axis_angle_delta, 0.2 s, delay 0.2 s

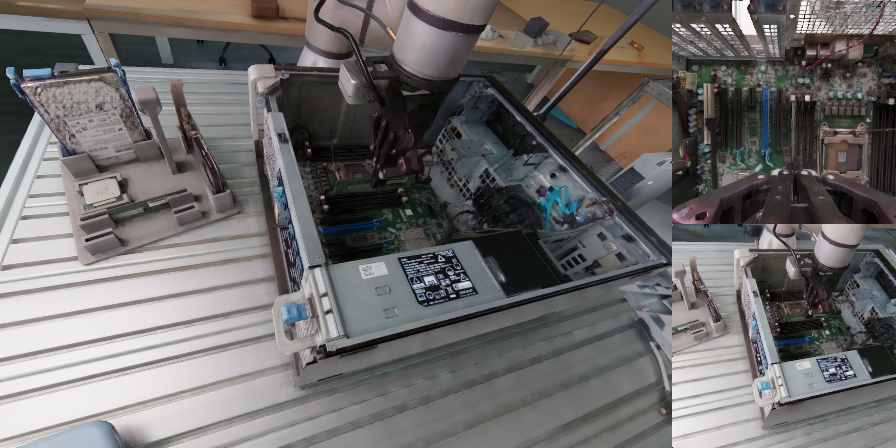R 412 -33 103, 0 0 -100, -100 0 0, 1. Camera 678 -231 396, -52 30 -80, 26 95 18

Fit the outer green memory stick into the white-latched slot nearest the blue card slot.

position: -0.2 0.2 -2.1; rotation: 0.67 0.71 -0.22 0.2; gripper: 0.0
